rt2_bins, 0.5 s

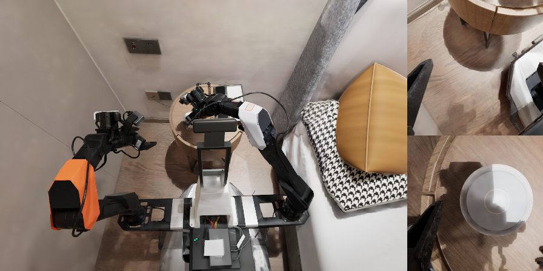R 386 81 209, 39 41 -83, 72 -70 -1, 100. L 245 266 289, 49 -41 -77, -64 -77 0, 101. Camera -133 28 992, 47 0 -88, -3 -100 -2

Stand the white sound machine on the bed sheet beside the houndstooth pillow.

0 130 130 112 128 128 128 0 128 128 128 128 128 128 0
